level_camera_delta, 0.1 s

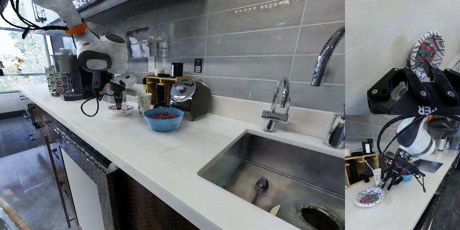R -275 212 804, -19 87 46, -24 -50 83, 34. Camera 437, 0 31 95, 100 0 0

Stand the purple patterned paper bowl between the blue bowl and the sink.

R504497496501498494499
